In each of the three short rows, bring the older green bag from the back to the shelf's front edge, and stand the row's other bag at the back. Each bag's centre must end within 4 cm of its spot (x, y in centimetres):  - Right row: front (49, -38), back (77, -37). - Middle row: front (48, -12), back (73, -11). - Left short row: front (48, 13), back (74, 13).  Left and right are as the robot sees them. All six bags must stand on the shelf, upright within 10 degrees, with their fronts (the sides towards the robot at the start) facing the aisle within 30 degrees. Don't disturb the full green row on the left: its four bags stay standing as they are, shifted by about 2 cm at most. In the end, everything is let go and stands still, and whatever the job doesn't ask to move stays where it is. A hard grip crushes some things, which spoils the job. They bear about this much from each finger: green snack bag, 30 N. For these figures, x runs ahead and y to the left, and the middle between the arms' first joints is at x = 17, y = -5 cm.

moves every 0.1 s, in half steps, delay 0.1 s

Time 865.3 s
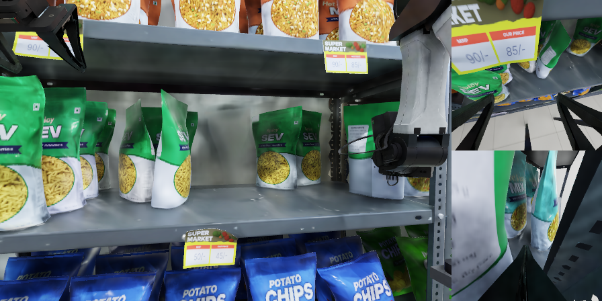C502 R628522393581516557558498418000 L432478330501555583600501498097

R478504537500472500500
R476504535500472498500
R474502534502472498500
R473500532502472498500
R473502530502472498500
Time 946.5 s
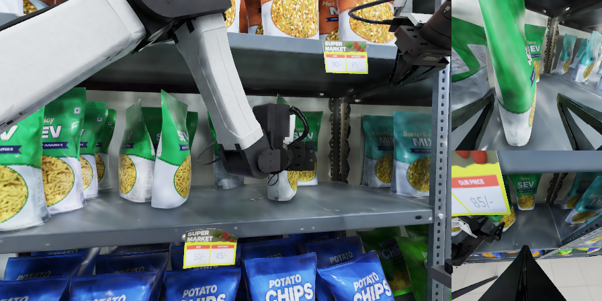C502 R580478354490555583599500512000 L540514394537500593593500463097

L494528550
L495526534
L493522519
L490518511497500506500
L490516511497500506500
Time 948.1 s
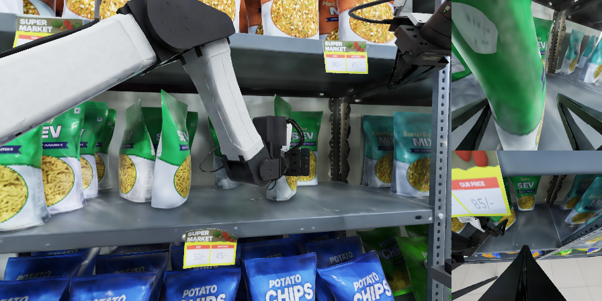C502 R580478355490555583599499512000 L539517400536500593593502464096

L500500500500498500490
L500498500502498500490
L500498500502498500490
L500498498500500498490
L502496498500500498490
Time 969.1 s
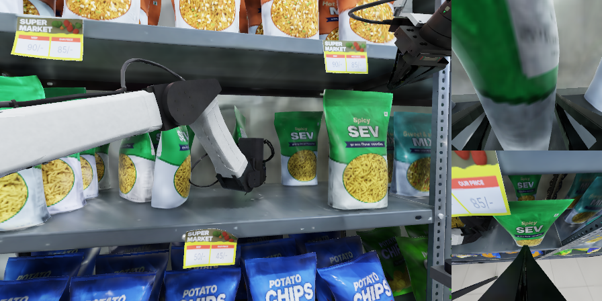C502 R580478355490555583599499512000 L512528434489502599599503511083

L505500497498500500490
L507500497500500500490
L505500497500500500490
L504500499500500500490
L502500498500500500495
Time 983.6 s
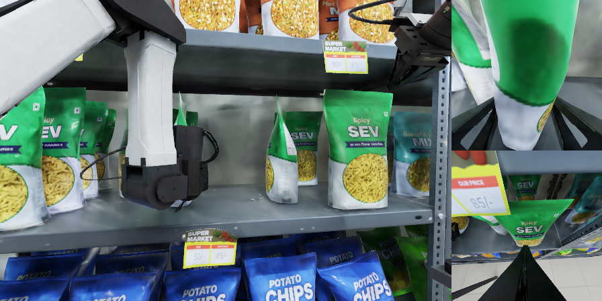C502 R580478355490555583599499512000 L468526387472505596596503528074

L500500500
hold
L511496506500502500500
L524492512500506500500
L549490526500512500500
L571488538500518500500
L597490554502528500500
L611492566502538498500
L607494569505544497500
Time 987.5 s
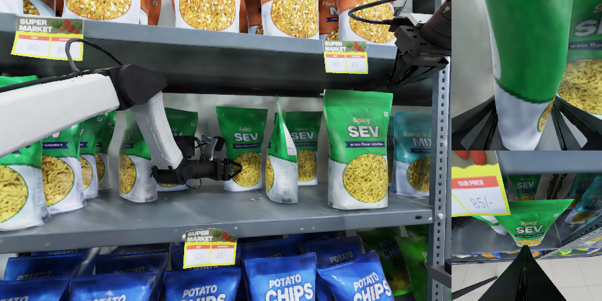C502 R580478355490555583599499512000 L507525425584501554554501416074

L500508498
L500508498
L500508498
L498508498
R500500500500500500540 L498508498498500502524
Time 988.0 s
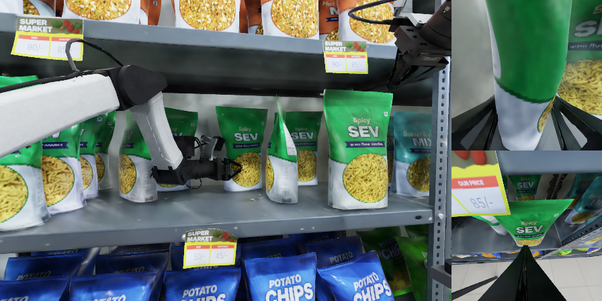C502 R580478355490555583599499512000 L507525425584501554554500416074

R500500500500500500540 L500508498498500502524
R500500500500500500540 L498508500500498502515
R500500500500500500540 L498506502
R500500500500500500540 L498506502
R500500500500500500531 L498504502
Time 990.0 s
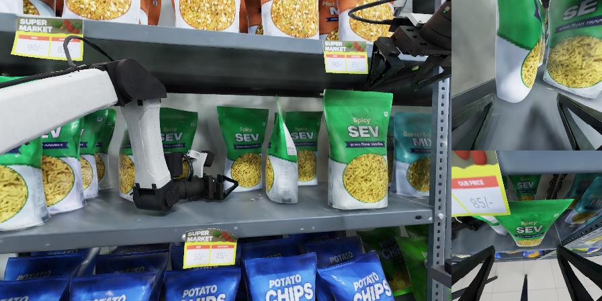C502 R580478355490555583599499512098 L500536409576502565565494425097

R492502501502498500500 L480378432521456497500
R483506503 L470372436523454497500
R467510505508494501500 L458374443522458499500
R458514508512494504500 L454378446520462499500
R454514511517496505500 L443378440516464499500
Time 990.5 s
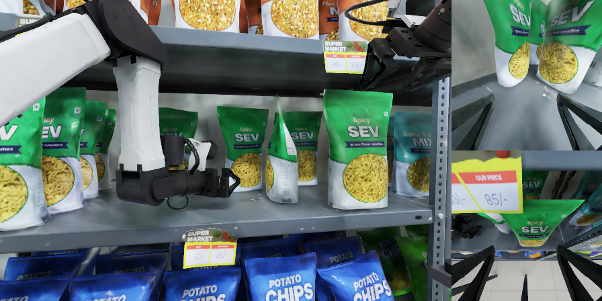C502 R575479354485555582598499519098 L497530392561509579579497439097

R451510515521498505500 L434378429512466500500
R445508518525500508500 L427378422508468499500
R444506520527504510500 L424386419504472501500
R434504520530504513500 L427406426500476502500
R426504519534504515500 L430426430495478503500
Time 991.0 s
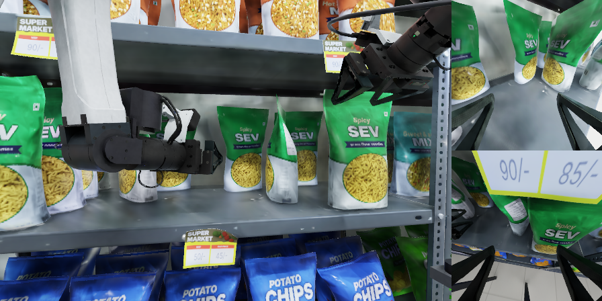C502 R558486354471547584594497534098 L482511373544511589590501456097

R412504521535502520500 L435446437491480505500
R401506525535502522500 L439460438489482504500
R395504534531502521500 L441468440487484504500
R395502536527500522500 L443474440485484506500
R395492538526498526500 L442476442483486505500
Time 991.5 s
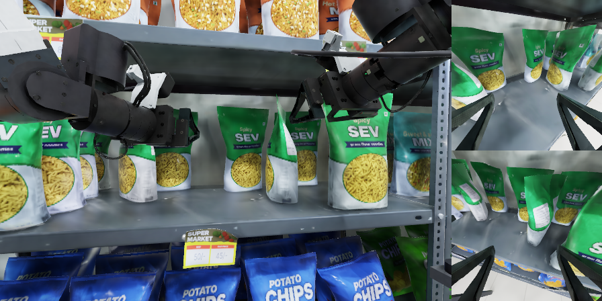C502 R537495356463534586591493542098 L471499360536514592593502464097

R393488536526492526500 L440482442481486505500
R389488533524490526500 L436488441477484504500
R388488531523486524500 L434488441475482504500
R382488530521484523500 L431476438475480504500
R374484531520480525500 L427456436477480503500
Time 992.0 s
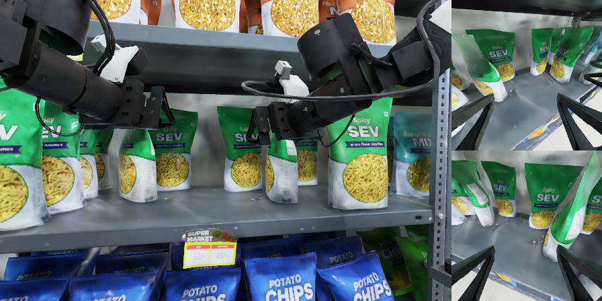C502 R519504363458528586589493545098 L462495349529523593595503470097

R359476533520476527500 L414446430473476502500
R349474533520474527500 L405446424469474503500
R347480533520472525500 L404448426461472502500
R347492531519472523500 L412458427457476501500
R350500529517470521500 L435468435460484498500
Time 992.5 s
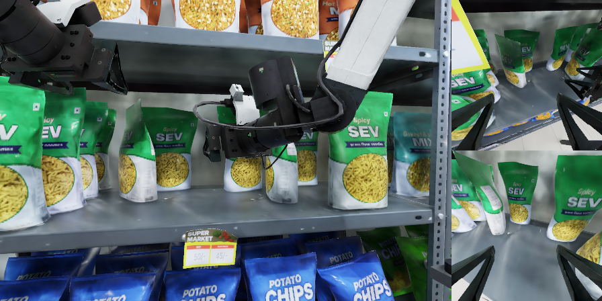C502 R492510372447518583584496555098 L440481338505538592600503493097

R352508529515472519500 L456480444462492496500
R360512531514472514500 L483488457470502495500
R367518534510474512500 L495482465481506495500
R388520531509478507500 L510480473495510495500
R403522527507480505500 L515474480503510496500
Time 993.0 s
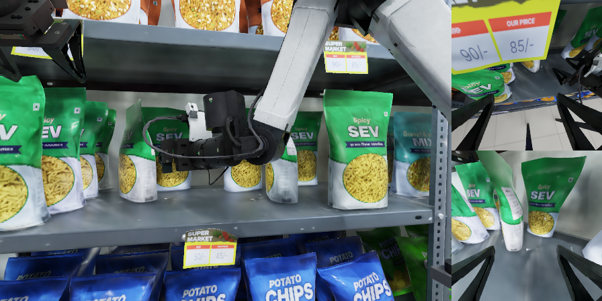C502 R468514379436510576577499564098 L430481332496557582600503503097

R430524521506486503500 L518472487507510497500
R446526520504488501500 L516468490511508498500
R468524511502492498500 L513464494512506498500
R481522505503492496500 L511464494512504498500
R490520500501494496500 L509466495512504498500
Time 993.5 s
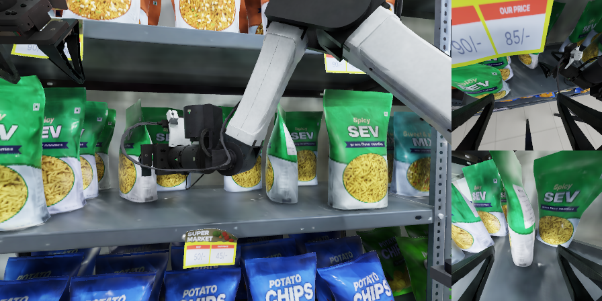C502 R456515383432505573573500568098 L431481331499559581600502500097

R490520500501494496500 L507476495510502500500
R492520501501494496500 L505488497
R491520503501494496500 L500496498
R494518501
R496512501
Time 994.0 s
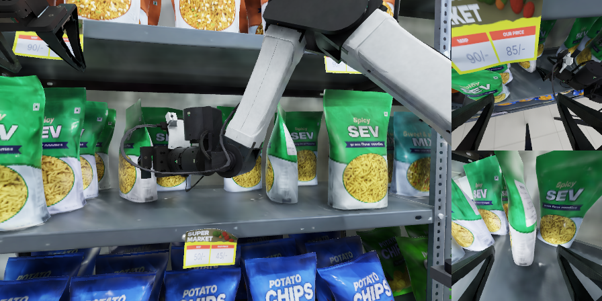C502 R456518384431506572572499570098 L432478330500555583600502498097

R496502499
R496496499
hold
hold
hold
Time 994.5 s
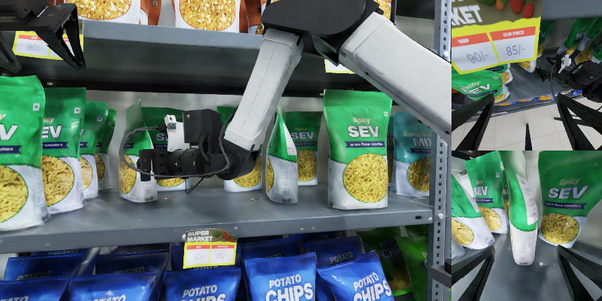C502 R455518383430506571571499570098 L432477330500555583600502498097

hold
R491506509
R477512517
R463520531502500502500
R457530540
R457534542
R461534540
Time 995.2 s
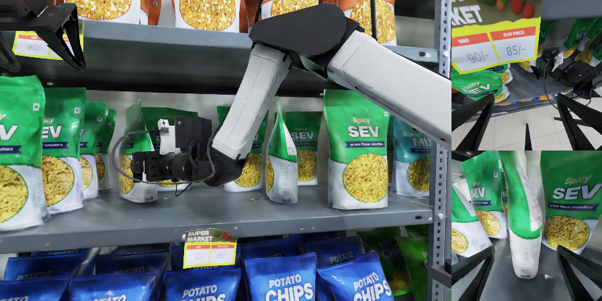C502 R448519389430502571571500570098 L432477330500555583600502499097

R464534535497500493500
R466536533497500493500
R469542530497498491500
R473544530496498489500
R476542527496498489500
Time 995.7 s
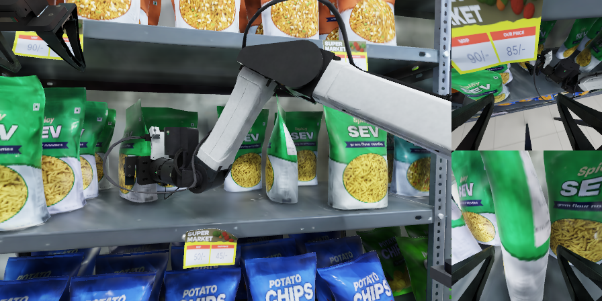C502 R441522396430499571571500570098 L432477330500555583600502499097

R478538523495500491500
R486534512495500491500
R493532505493500491500
R500530502494500489500
R500528500493500491500
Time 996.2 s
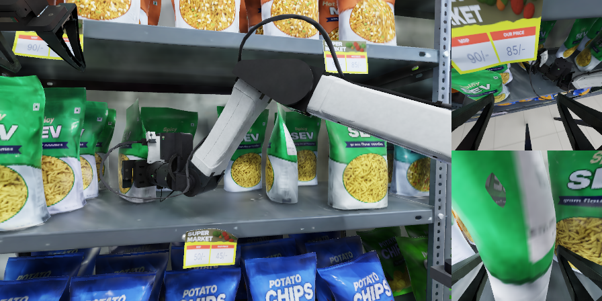C502 R438524400430499571571500570098 L432477330500555583600502499097

R500526500493500491500
R500526500495500491500
R500524500495500493500
R500518500497500495500
R500512500
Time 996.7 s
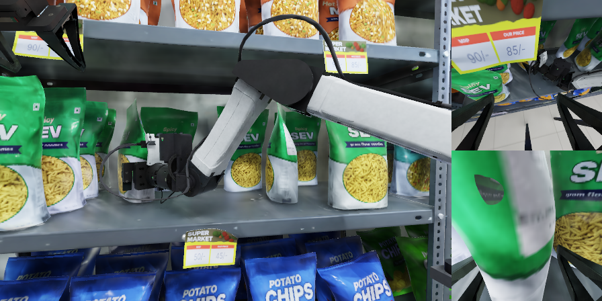C502 R438526400430502571571499570098 L432477330500555583600502499097

R500506500
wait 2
R500496500
R500494500
R500494500
R500494500
R500494500
R500496500
R500494500
R500496500500500500495
R500494500500500500495
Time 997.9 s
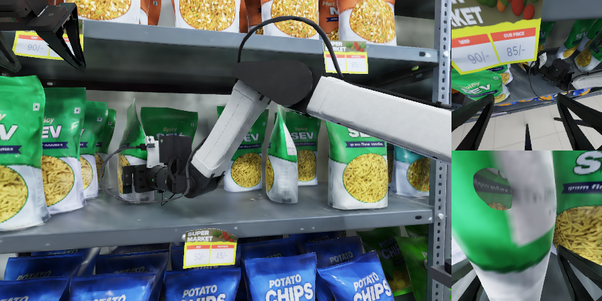C502 R438528399430504571571499570096 L432477330500555584600502499097

R500494500500500500490
R502496502500500500490
R502496502500502500490
R503496505502504500490
R505496505502504500490
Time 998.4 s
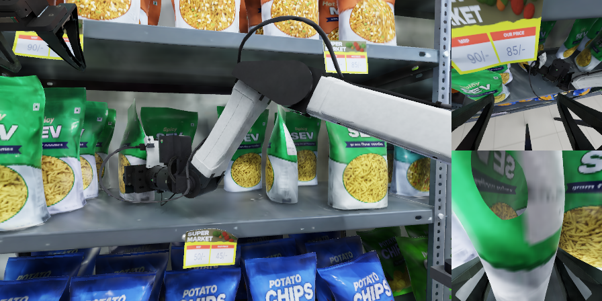C502 R437528399428504569569499572081 L432477330500555583600502499097

R503496505502504500490
R503496505502504500490
R503496505502504500490
R503496505502502500490
R503496505502502500490
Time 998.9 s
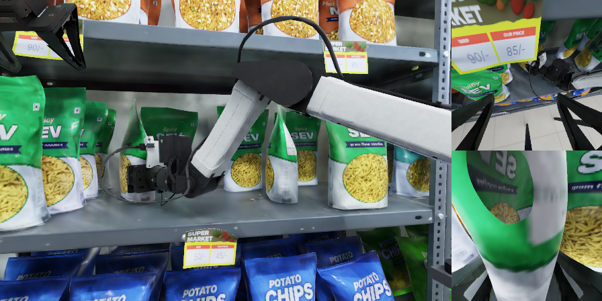C502 R437528399428504570570499572072 L432477330500555583600502499097

R504496503502502500495
R502496502502502500495
R502496502502502500495
R502496502500500500505
hold
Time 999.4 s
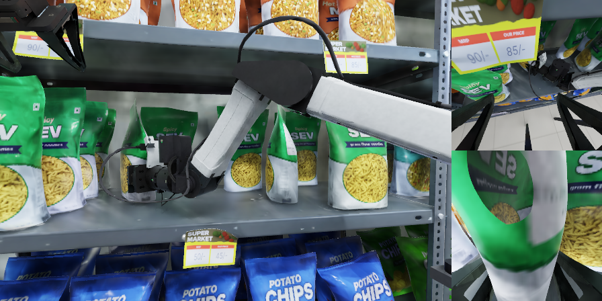C502 R437528399429504570571499571072 L432477330500555583600502499097

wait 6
R505494495500496500500
R507492491500492502500
R515490482500486502500
R520488475500480500500
R527486460500468500500
R526486447500460500500
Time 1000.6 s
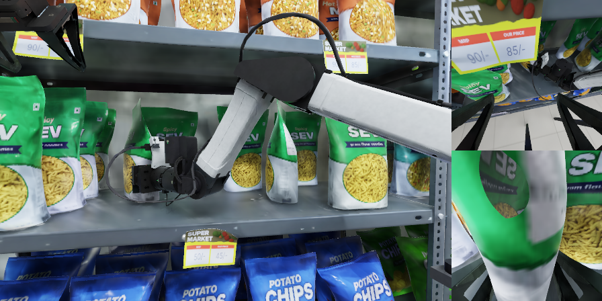C502 R441528399427503568568499573072 L432477330500555583600502499097

R525486433500452500500
R520484422500446500500
R516486411500440502500
R513484403500436502500
R510484398500434502500
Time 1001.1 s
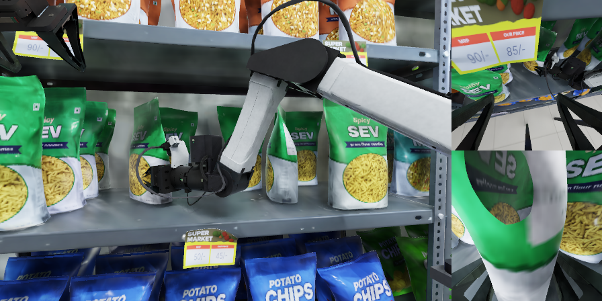C502 R449528393415504553553499585072 L432477330500555583600502499097

R511484394500432502500
R511484390499432504500
R513482389499432504500
R516482387499432504500
R520482388499432504500
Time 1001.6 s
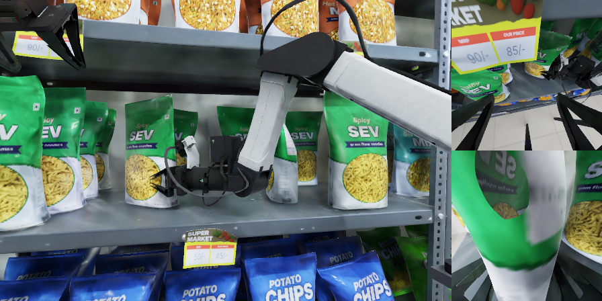C502 R455528384404504528528500596072 L432477330500555583600502499097

R522482388499432504500
R526484389497432504500
R525486395498436502500
R524488399498440502500
R521490408498448502500
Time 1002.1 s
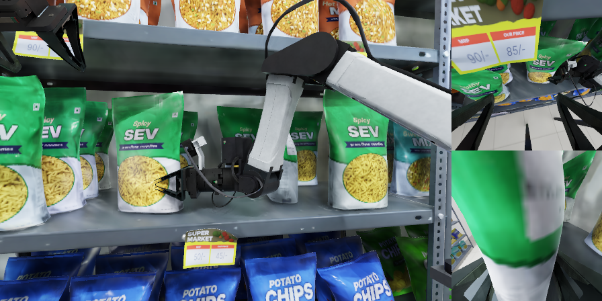C502 R459528373400502500500500600072 L432477330500555583600502499097

R521492418498456500500
R515490433498466500500
R511490443496472499500
R508490451496476499500
R507490455496480499500
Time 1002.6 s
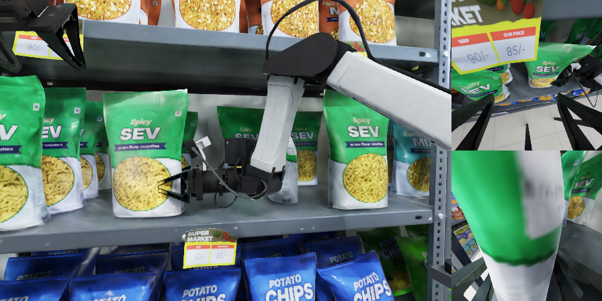C502 R460528367401502486486500599072 L432477330500555583600502499097

R507490459496482499500
R507490459496482499500
R505490466496484499500
R504490476498488500500
R500490486498492500500
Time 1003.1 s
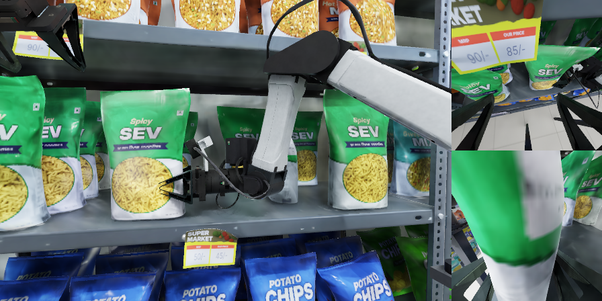C502 R462528364402502480480501598072 L432477330500555583600502499097

R499490492
R496490497
R496492501
R495492503
R495492503
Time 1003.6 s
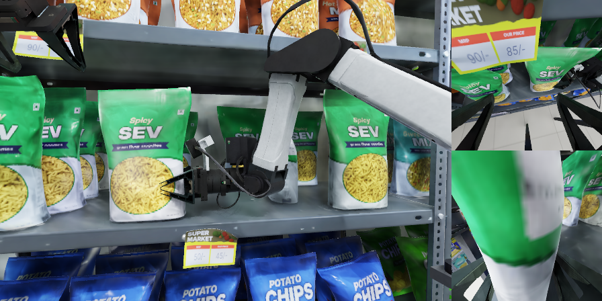C502 R462528362403502477477502597072 L432477330500555583600502499097

R495492503
R495494503
R495494503
R497494504
R497494504
R497494506
R497494506502504502527
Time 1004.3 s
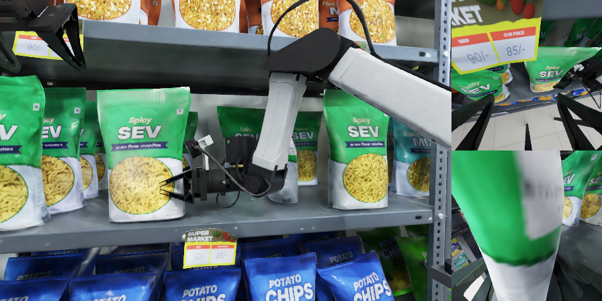C502 R462528362403502477477503597072 L432477330500555583600502499097

R497494506502504502527
R499496504502502502516
R501512506
R501520506
R501520506
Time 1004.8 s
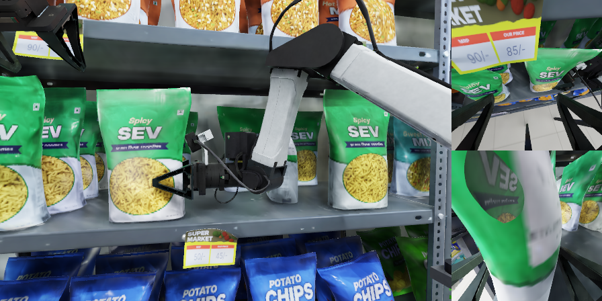C502 R461524361403500476476500597098 L432477330500555583600502499097

R521522509
R541524512497502495500
R567522511497508493500
R592522508497512491500
R585508499499518494500
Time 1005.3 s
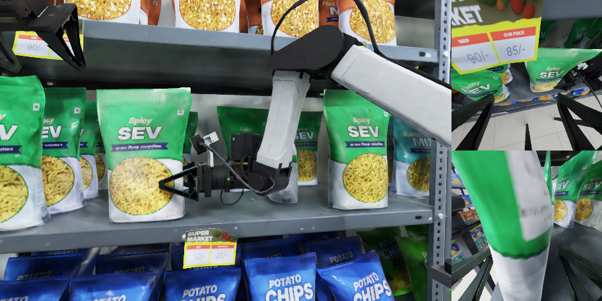C502 R467527363402502480480503598098 L432477330500555583600502499097

R566486494507524497500
R548480493510530500500
R541484496511534498500
R538488502509540495500
R538488502507544493500
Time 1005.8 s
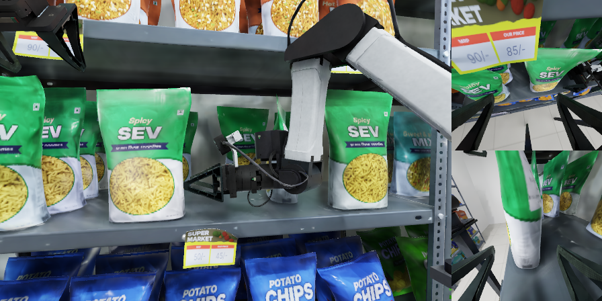C502 R479527363400506497497505600098 L432477330500555583600502499097

R540486506507550491500
R543486511507554491500
R546488517506558491500
R551492522506560491500
R555492525503560492500
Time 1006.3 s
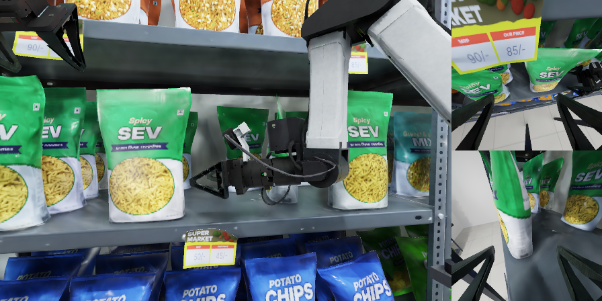C502 R487524363405513530530503595098 L432477330500555583600502499097

R559492525503562494500
R561492524501562494500
R563490522501564496500
R569490523500564498500
R573498524498564498500
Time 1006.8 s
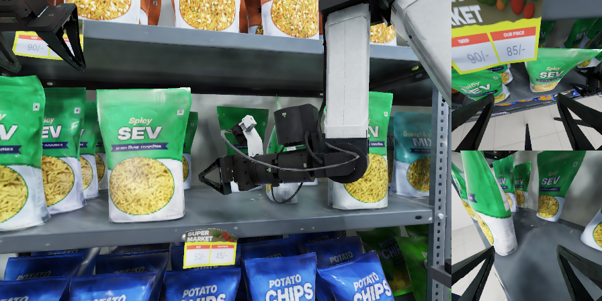C502 R494522365420515558558499581098 L432477330500555583600502499097

R577502522498564498500
R580502521500566500500
R582502517500566500500
R587502516502566500500
R589502516502566500500
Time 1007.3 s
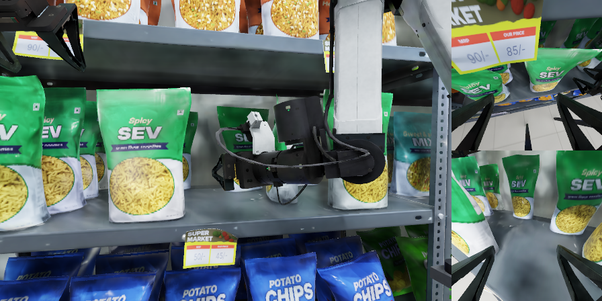C502 R504521368448513585585499552098 L432477330500555583600502499097

R591502514502564500500
R591502514504564499500
R589504512504564499500
R587508514503562496500
R582510517503560496500
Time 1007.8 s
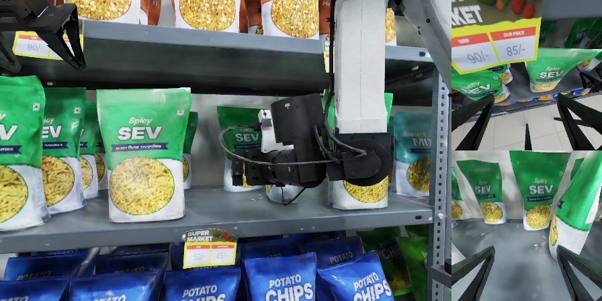C502 R516519370479509597598500522098 L432477330500555583600502499097

R574516520501554494500
R568524519500548490500
R558534519496538485500
R552538518495530483500
R537534512493520483500
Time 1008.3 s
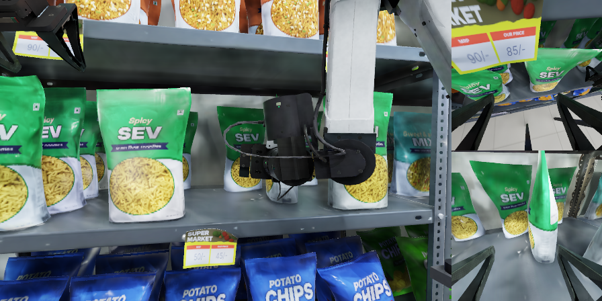C502 R526516374508505600600505492098 L432477330500555583600502499097

R525532506493512483500
R516532501493508483500
R514532500493506483500
R512532502493504483500
R512532502493502483500
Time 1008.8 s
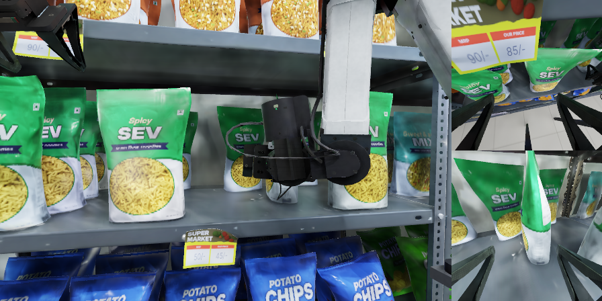C502 R528517375512504599599505488098 L432477330500555583600502499097

R510528502492502485500
R508518499494502489500
R504510499497500493500
R504504499
hold
